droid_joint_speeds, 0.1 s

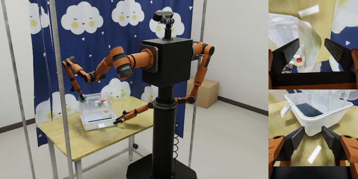R joints 97 -105 -120 -62 6 17 -18, 383 153 31, 66 56 -51, 64 -76 0, 46. L joints -145 -94 90 -46 -18 100 -82, 642 304 193, -2 -36 -93, 97 -23 7, 66. Camera -1038 1140 935, 72 -60 -34, -64 -77 0

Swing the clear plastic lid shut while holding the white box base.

[0.00, 0.00, 0.00, 0.00, 0.00, 0.00, 0.00, 0.38, 0.74, -0.03, -0.26, -1.80, 0.02, 0.56, 0.22, 0.21]
